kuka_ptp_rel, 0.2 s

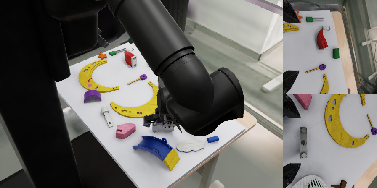R joints 6 -65 54 -117 -30 26 -3, 206 -186 56, 27 41 -87, 83 -55 0, 105. L joints 17 87 -48 -135 69 1 39, 245 267 177, 56 -14 -82, -25 -97 0, 107. Camera -320 -720 898, 45 58 -68, 79 -61 0

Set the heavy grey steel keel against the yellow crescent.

R: PTP_REL {A1 -0.41, A2 2.02, A3 0.48, A4 2.77, A5 0.95, A6 -1.21, A7 0.78}
R: GRIP(102.0)
L: GRIP(107.9)
